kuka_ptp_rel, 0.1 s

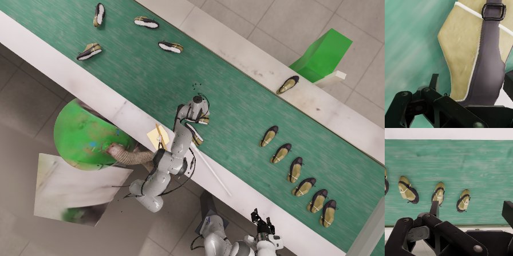R joints -4 -62 -7 -160 -3 127 -8, 352 -362 440, 48 0 -88, 1 100 0, 89. L joints -6 52 16 -81 -20 116 -120, 658 359 51, -23 -11 -97, -67 -70 24, 89. Camera 496 260 1511, 5 4 -100, 57 -82 -1

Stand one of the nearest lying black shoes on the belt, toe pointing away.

L: PTP_REL {A1 0.20, A2 0.31, A3 -0.17, A4 0.14, A5 -0.28, A6 0.04, A7 0.27}
